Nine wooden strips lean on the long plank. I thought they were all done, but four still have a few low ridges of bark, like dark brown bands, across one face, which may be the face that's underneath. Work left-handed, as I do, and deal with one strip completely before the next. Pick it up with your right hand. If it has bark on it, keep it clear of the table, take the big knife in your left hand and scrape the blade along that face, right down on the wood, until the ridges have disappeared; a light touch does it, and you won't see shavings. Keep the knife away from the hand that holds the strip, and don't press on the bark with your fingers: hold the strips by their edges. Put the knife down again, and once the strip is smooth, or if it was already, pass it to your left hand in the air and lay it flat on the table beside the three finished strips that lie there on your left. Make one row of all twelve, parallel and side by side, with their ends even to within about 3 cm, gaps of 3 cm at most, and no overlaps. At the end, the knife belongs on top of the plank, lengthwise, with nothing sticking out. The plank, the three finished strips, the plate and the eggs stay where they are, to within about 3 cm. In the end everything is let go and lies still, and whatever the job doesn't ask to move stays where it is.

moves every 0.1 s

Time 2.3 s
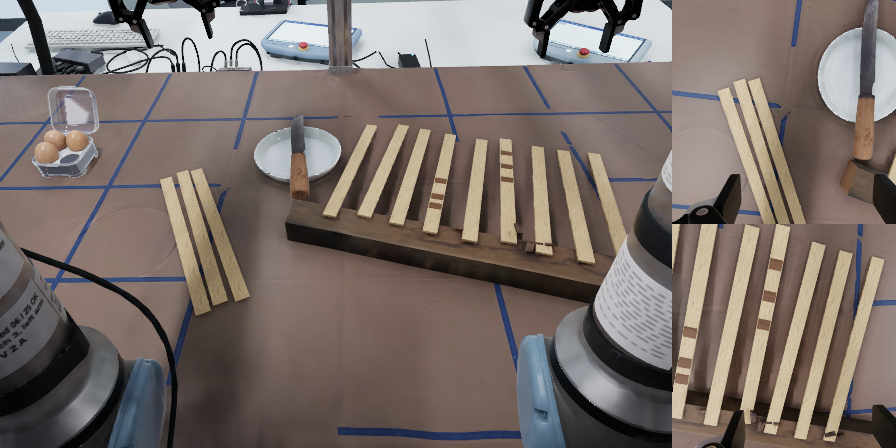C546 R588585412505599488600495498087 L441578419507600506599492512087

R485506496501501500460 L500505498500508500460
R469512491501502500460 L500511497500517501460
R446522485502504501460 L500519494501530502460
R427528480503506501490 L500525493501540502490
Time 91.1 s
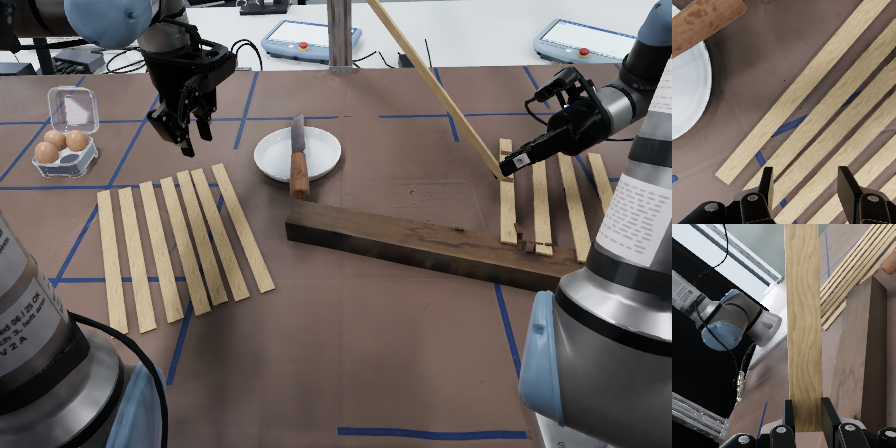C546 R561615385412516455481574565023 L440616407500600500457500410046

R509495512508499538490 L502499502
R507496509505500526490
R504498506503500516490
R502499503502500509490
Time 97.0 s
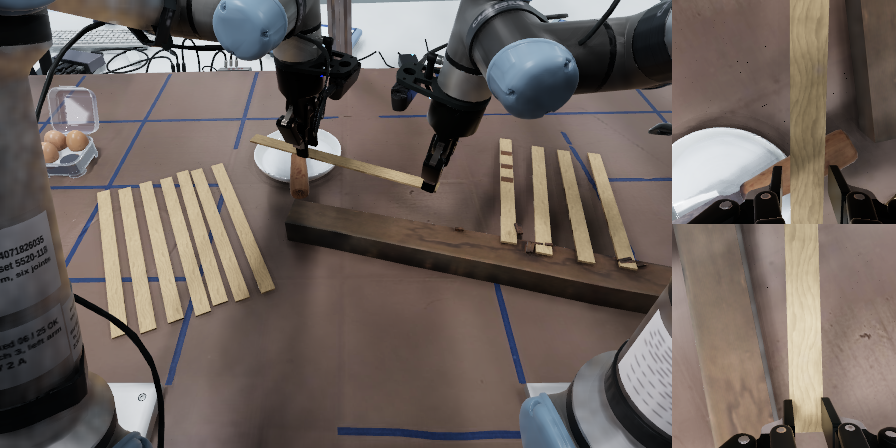C546 R536626391487599506543500590023 L486626416500600501456501410028

L500505499500500500466
L500503499500500500476
R499499500500500500523 L500503499499500500477
R499499500500500500523 L500502499499500500477
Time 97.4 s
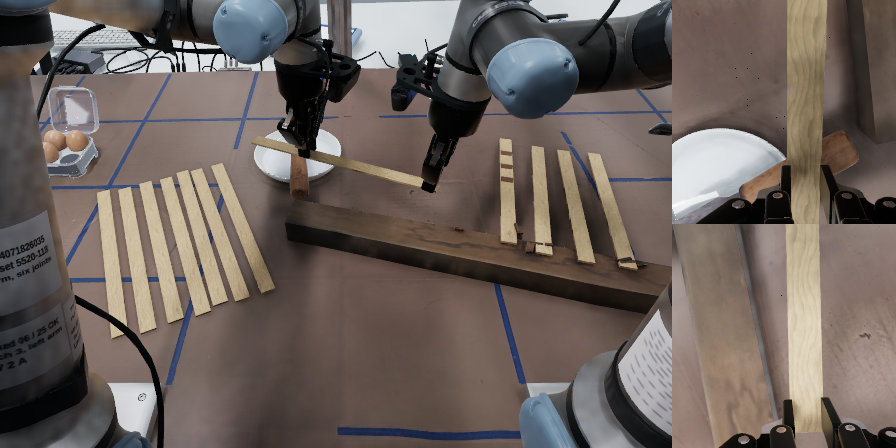C546 R536626391487599506543500590023 L486627415500600501456501410018

R502487499500503500523
R504474498501505500523 L500500500500500500485
R513466497502518501522 L485499496500501500492
R500500500500500500505 L500500500500500500500
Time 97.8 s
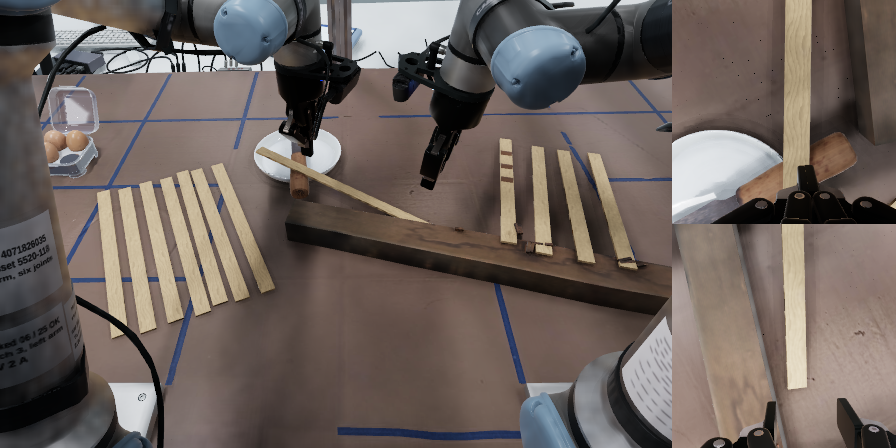C546 R537622390487599507547500588046 L485627415500600500456500410000

R500500500500500500500
R497508500499496500500 L504499501
R497506499499496500500 L504499501
R498503499 L502500501
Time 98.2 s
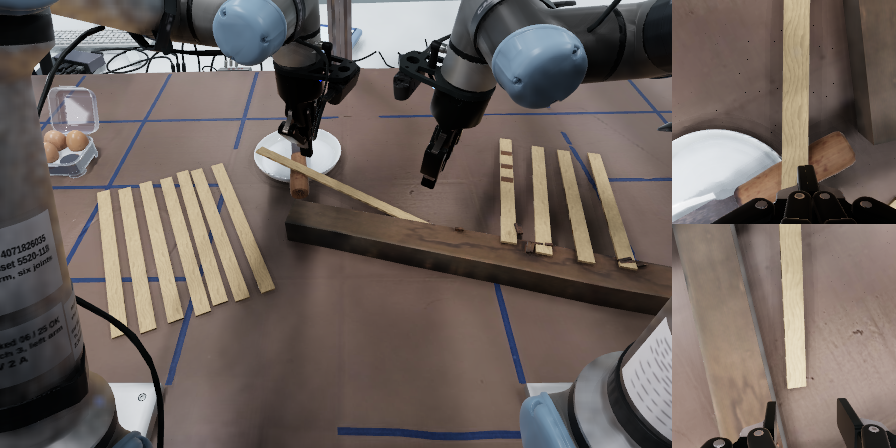C546 R537622390487599507546500589046 L486627415500600500456500410000

hold
hold
hold
hold
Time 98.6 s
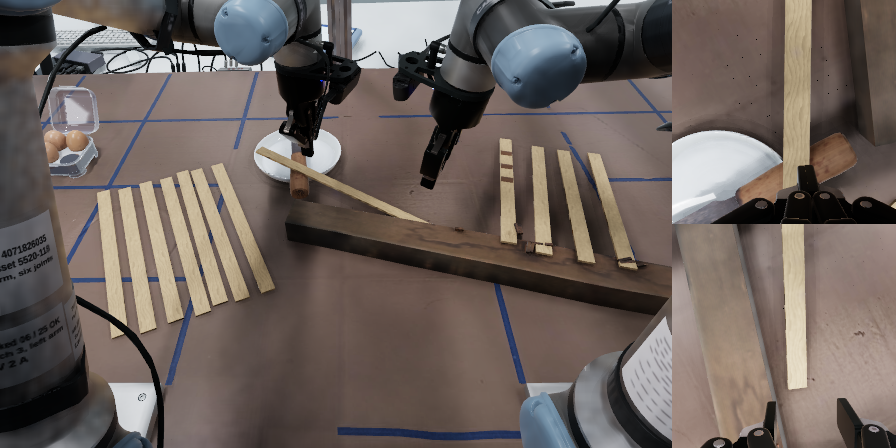C546 R536622390487599507546500589046 L486627415500600500457500410000

R490504505502500503491 L493492505500500500540
R479508509503500507491 L486485509500501500540
R462516517506499514491 L476475516500501500540
R448524522508499519490 L469467521500502500540
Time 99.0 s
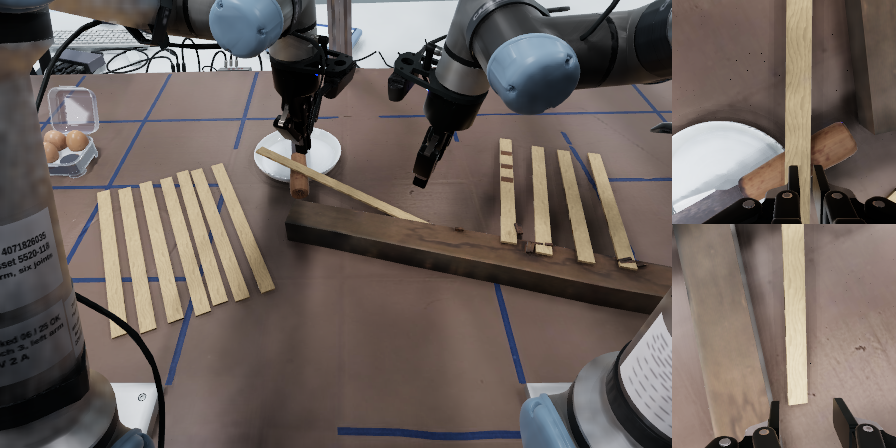C546 R532624393481598509545500589038 L483625417500600500456500410019

R443533524509498522500 L469467521500501500533
R442540524510498523500 L471469520500501500519
R452540519508498518500 L479477514500501500505
R463539514505499512500 L486485509500501500506
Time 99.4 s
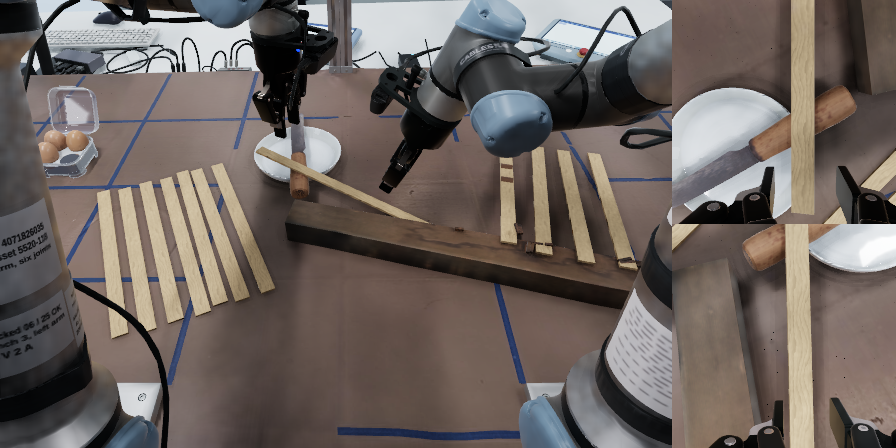C546 R519633399465592517544501590036 L477618422500600500455500411045

R477528508503499507500 L492491505
R486519504501500503500 L496495502
R493511502 L498496501
R497506500 L499497500
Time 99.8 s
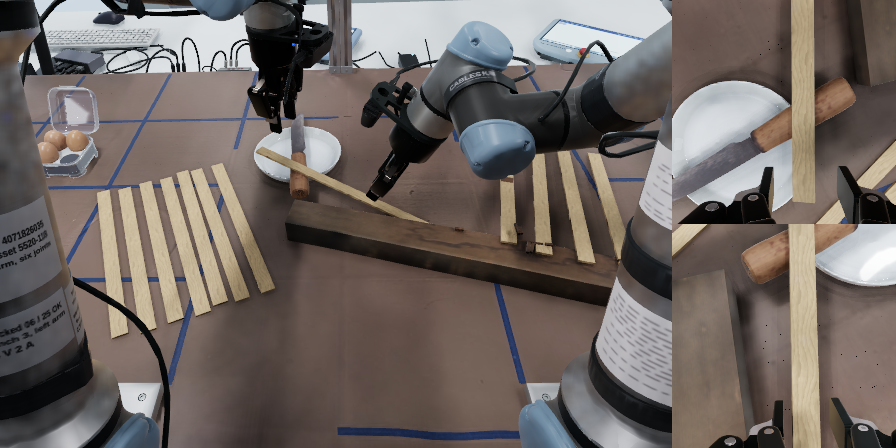C546 R515638401461590518543501590036 L475616423500600500455500411045

R499503500 L500498500
hold
hold
hold
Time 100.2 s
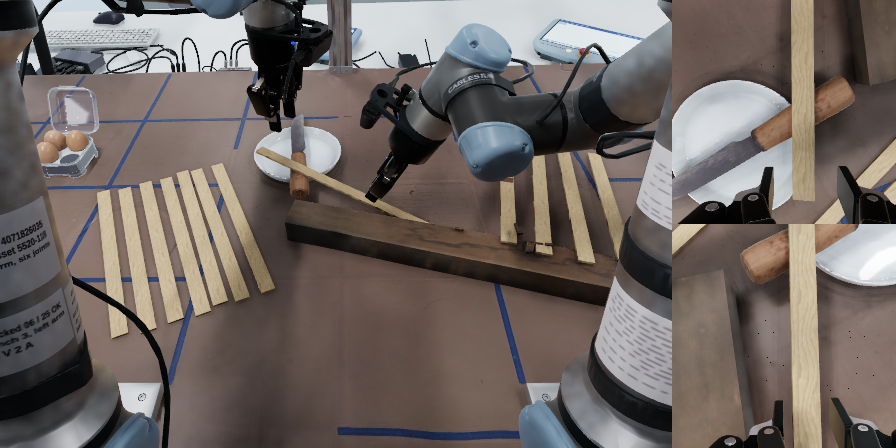C546 R514639401461590518543501590036 L475616423500600500455500411045

hold
R496510502
R492520505501501500500 L500500500
R489527507 L499501500
R488529509
R490522507
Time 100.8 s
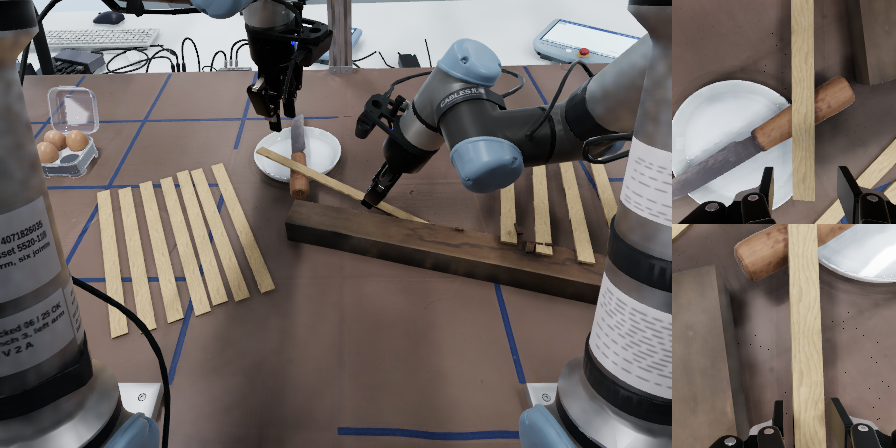C546 R512644402461590519544500590036 L475616423500600500455500411045

R493515505
R496507503501501500464
R499502502501501500464
R500500502501501500464
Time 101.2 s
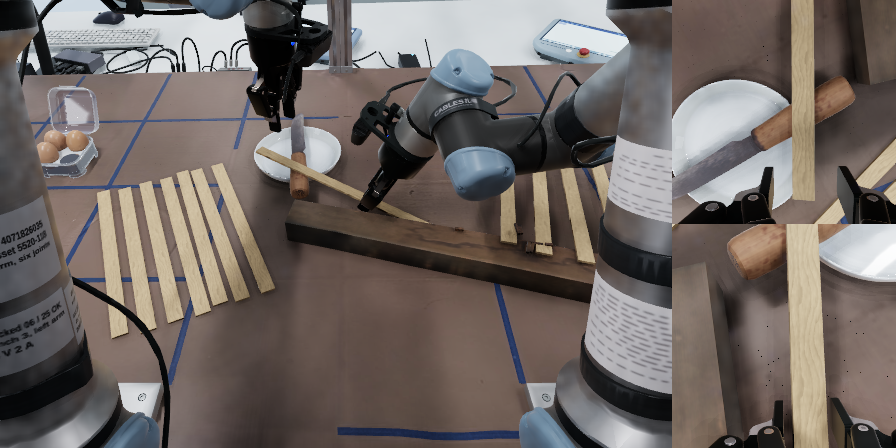C546 R511647403461590520545500589030 L475616423500600500455500411045

L499500499
R500500500500500500475
R500500500500500500476
R500488500500500500476
R500475500500500500476
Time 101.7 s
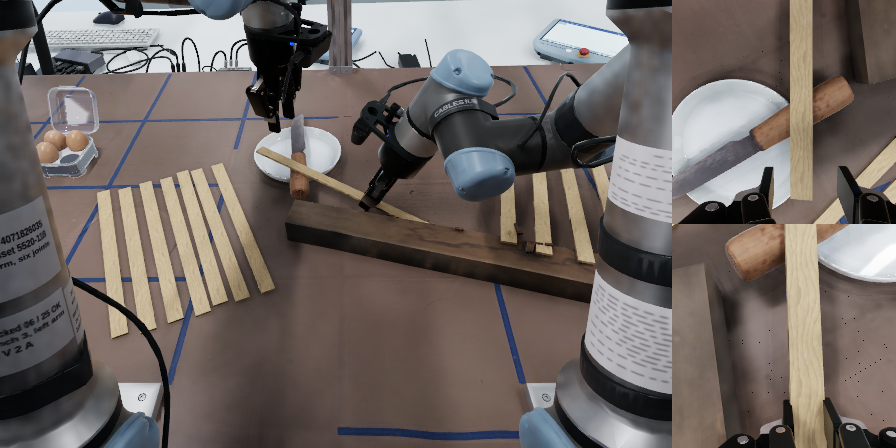C546 R511646403461590520545500589024 L475616423500600500455500411045

R501457500497500494490
R501442500494500487490
R503442499493500484490
R505446498492500483490 L499500500
